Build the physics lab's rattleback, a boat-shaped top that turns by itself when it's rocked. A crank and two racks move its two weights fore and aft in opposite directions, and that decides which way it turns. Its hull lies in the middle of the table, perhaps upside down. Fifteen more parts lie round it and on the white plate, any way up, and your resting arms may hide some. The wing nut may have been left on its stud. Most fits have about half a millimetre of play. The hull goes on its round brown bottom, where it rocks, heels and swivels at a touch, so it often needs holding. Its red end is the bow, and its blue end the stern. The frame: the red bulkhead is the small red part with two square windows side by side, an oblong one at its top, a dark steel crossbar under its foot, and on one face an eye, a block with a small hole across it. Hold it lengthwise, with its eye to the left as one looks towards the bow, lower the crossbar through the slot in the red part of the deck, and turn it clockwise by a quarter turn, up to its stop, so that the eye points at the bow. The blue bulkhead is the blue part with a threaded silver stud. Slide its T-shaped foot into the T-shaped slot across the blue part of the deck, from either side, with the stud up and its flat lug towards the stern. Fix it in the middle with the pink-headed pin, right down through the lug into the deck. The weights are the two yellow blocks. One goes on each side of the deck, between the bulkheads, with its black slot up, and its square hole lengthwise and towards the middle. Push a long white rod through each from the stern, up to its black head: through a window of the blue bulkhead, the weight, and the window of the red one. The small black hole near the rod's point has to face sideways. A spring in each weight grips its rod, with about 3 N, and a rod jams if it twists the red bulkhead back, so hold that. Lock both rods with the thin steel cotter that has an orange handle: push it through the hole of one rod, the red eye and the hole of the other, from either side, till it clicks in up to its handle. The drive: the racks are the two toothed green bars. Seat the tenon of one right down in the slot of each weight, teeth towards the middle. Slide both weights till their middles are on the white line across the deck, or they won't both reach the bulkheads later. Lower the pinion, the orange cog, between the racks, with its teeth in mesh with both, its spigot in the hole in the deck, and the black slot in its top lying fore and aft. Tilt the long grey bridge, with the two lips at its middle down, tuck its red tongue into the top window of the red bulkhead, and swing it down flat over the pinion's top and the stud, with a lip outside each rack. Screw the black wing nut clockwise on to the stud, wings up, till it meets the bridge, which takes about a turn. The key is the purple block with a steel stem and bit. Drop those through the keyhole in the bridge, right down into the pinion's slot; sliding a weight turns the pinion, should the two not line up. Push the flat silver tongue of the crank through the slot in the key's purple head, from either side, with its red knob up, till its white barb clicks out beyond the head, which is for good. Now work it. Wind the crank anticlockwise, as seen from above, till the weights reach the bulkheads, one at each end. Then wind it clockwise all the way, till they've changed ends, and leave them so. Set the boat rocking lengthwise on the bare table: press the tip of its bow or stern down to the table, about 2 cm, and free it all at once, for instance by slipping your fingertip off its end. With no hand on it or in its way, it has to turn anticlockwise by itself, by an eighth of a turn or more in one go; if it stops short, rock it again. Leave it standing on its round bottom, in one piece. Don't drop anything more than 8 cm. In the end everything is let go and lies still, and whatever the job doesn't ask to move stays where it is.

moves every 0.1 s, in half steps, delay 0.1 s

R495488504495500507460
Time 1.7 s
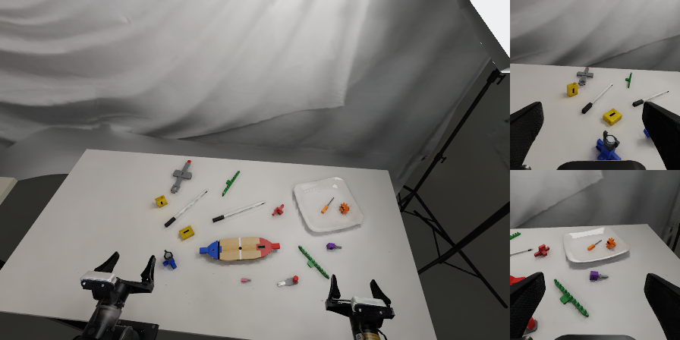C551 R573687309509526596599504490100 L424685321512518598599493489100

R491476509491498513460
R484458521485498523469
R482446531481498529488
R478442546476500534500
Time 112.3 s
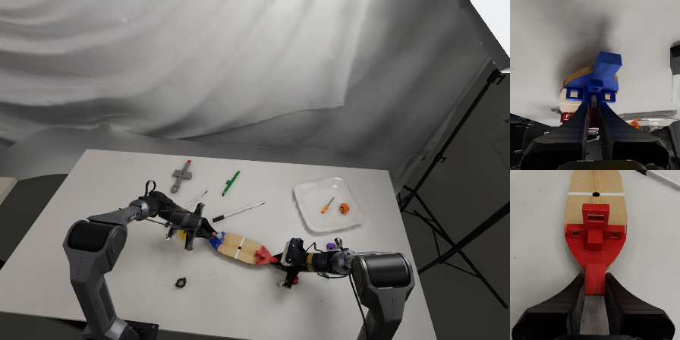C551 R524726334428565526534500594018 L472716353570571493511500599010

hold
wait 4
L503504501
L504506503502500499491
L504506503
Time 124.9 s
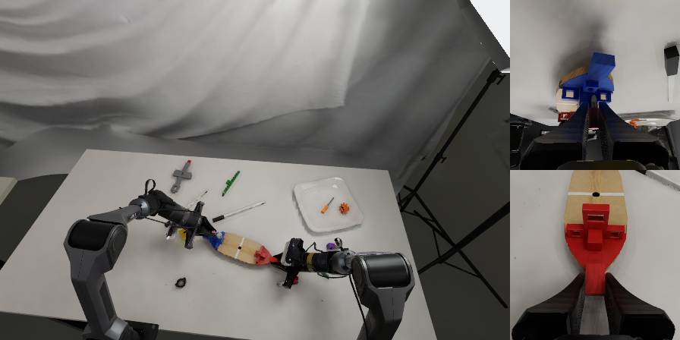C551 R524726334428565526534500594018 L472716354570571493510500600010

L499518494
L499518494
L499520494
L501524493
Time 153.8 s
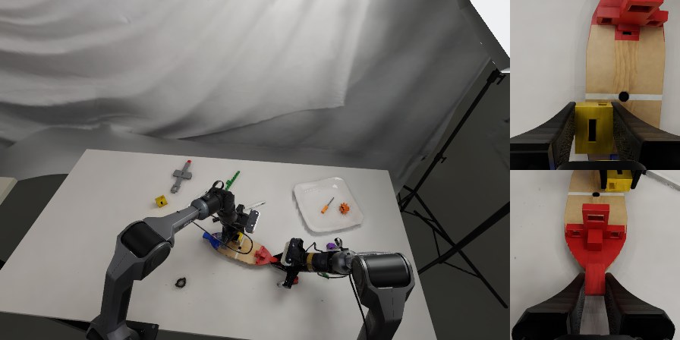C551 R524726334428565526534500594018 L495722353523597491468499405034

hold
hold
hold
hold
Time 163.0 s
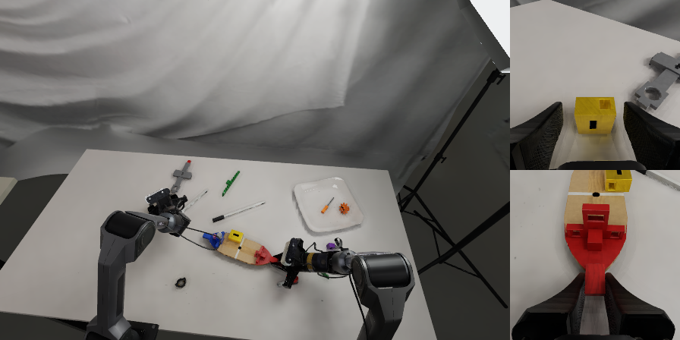C551 R524726334428565526534500594018 L416723393449547572581499558061

L504508498
L502506499
hold
hold
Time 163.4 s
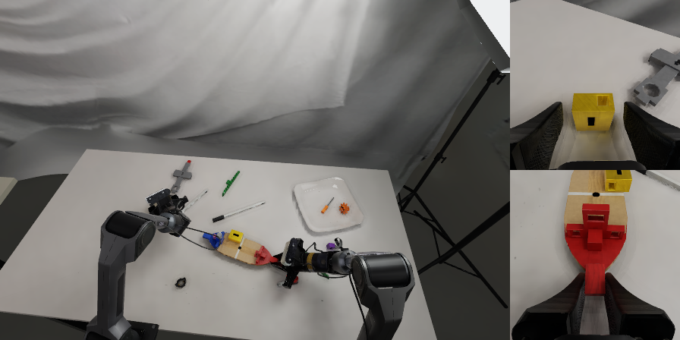C551 R524726334428565526534500594018 L416725393450549572582499557061

hold
hold
L500500500501500502462
L500500500501500502462
L500498500500500500476
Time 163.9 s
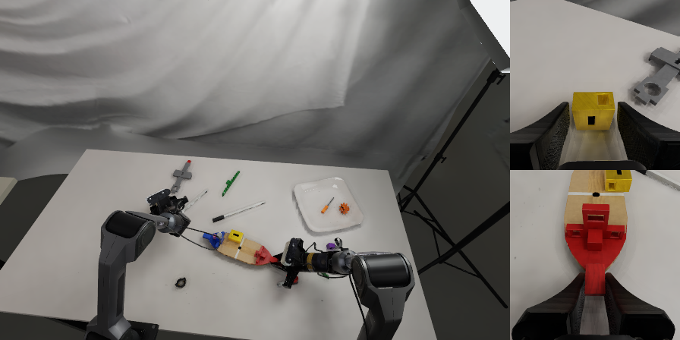C551 R524726334428565526534500594018 L416725393450549572582499557041

L500498500500498500490
L500498500500500500490
L500498500500500500490
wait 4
L500478500
L500456500
L513450489499502489490
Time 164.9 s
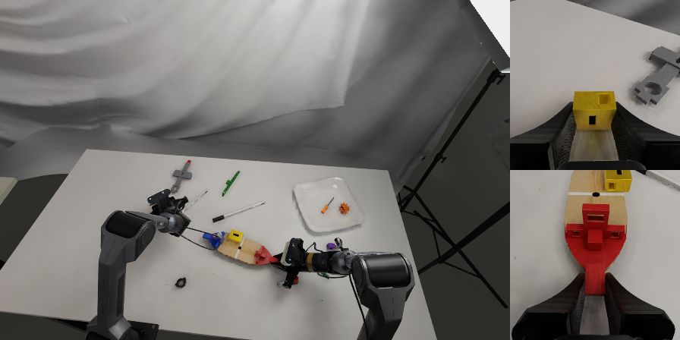C551 R524726334428565526534500594018 L416725392450550571582500558034

L522450482502504477490
L537462471501506466490
L543476461498508459490
L549484454496508455490
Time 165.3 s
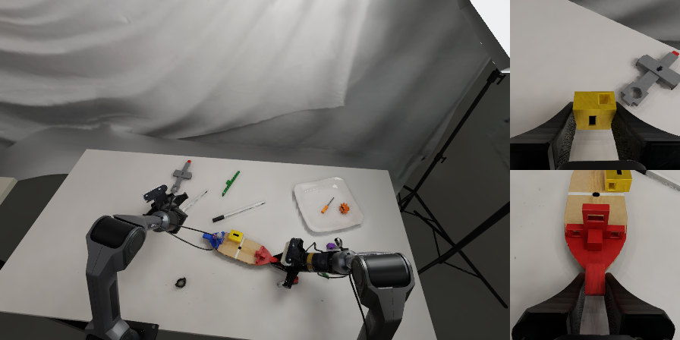C551 R524726334428565526534500594018 L420718390458555572582490556034

L551486450495508453490
L554486447495508453490
L555486444495508453490
L558484440495508453490
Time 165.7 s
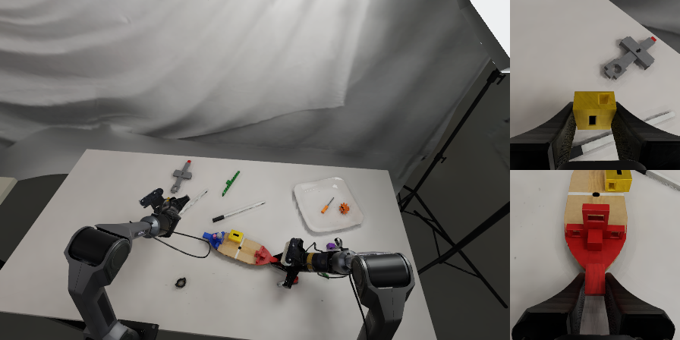C551 R524726334428565526534500594018 L428715382477566572580471553034

L559484438493508454490
L560482432492508453490
L561482430491510453490
L561482425491510453490
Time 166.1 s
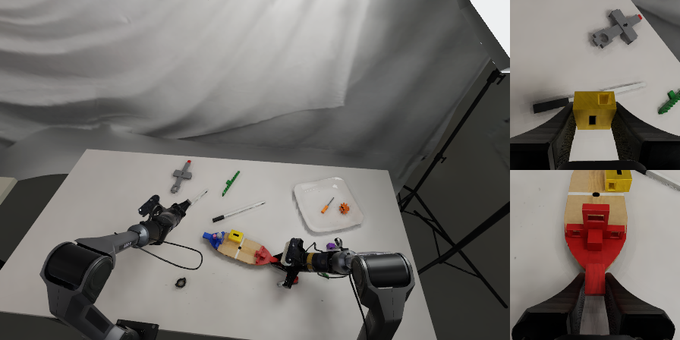C551 R524726334428565526534500594018 L437713373497572570572453551034

L561482425490510456490
L544486445491506469490
L547490446490510471490
L554492442487512469490
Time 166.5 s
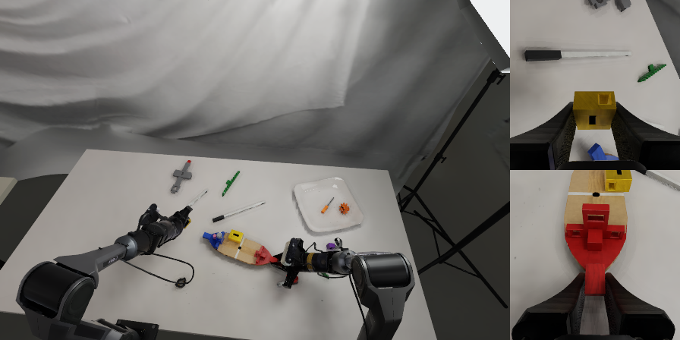C551 R524726334428565526534500594018 L445710363515574566562441552034

L548494452489510474490
L557502448484510472490
L564506444480512472490
L553506454481510476490
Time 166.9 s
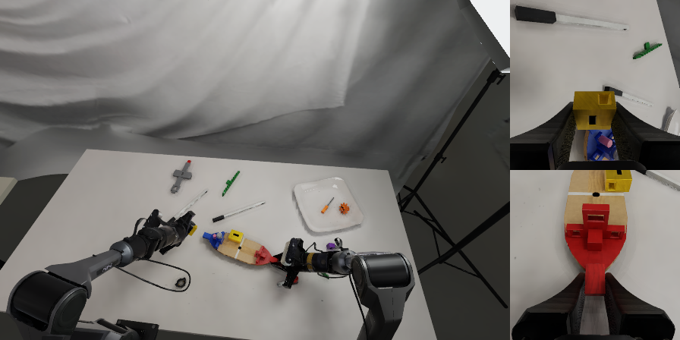C551 R524726334428565526534500594018 L453710356528575560556437553034

L557512448476512478490
L561516443472516480490
L548514452476512483490
L549520445471514485490
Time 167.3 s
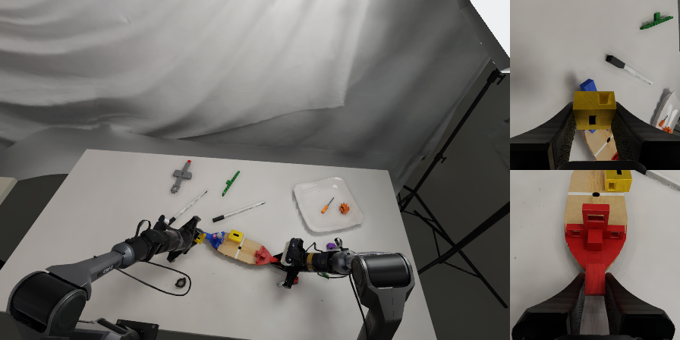C551 R524726334428565526534500594018 L461712349540577549551437558034

L551524440466512485490
L552526425457512485490
L552526419454514487490
L544522418454510492490
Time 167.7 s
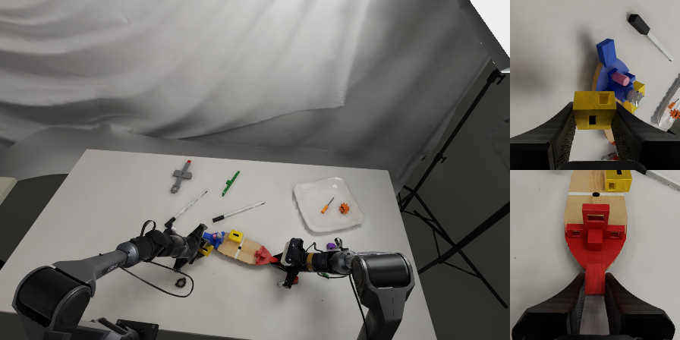C551 R524726334428565526534500594018 L468715339548582532550444566034

L536522415453510494490
L527520415453508499490
L520518414452508501490
L513516413452506506490
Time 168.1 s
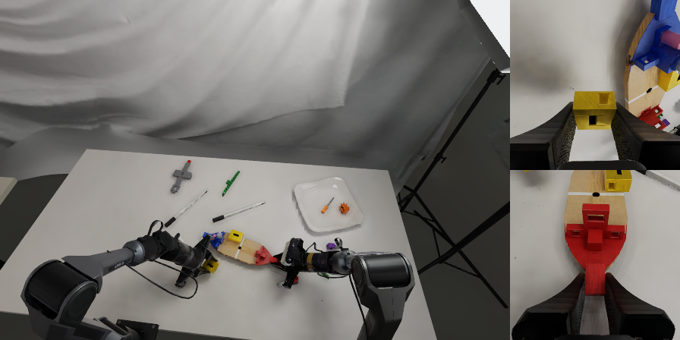C551 R524726334428565526534500594018 L473719327551585509552461576034

L507514414452506510490
L499514416453506514490
L494512425456506515490
L493508441466504512490
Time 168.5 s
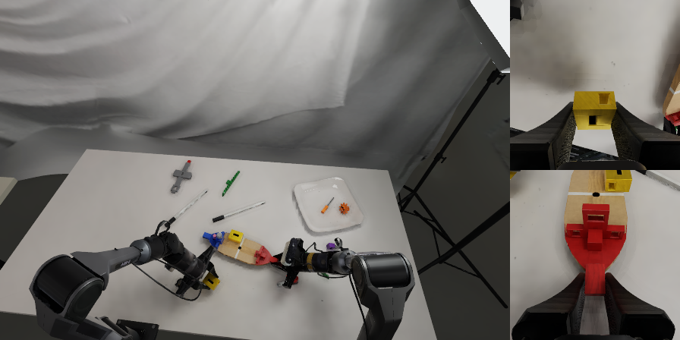C551 R524726334428565526534500594018 L474721315547588487555483582034

L495516458477502507490
L497522470485502505490
L497528477488502503490
L498526479490502503490
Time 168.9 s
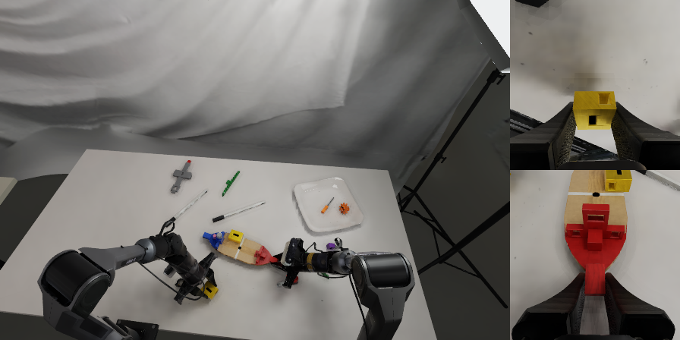C551 R524726334428565526534500594018 L473723310543588477556494583034

L497524481492502502490
L497522481492500502490
L497522481492500502490
L497524479493500504490
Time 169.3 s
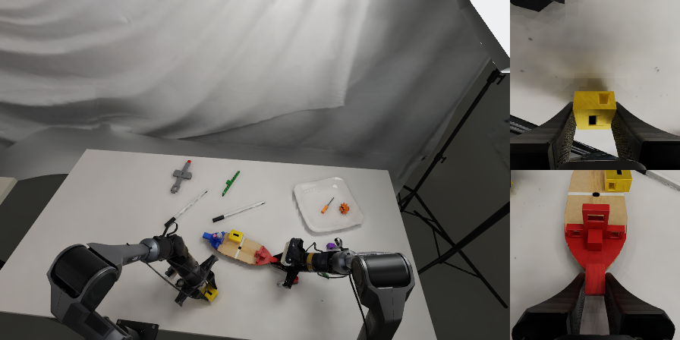C551 R524726334428565526534500594018 L473727309542587475556497582034

L497520481493502504490
L497512484494502501490
L497508486
L497504486
